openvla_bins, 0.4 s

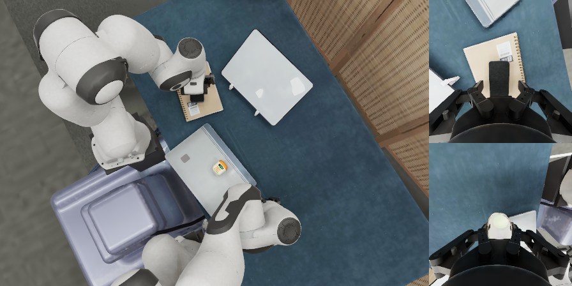R 136 210 1240, -16 -4 99, -93 35 -14, 50. L -73 -216 1377, -1 18 98, -100 4 -1, 85. Camera 1369, 0 -18 -98

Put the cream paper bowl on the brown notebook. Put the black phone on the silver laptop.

128 128 128 128 128 128 28 129 130 137 128 128 128 255
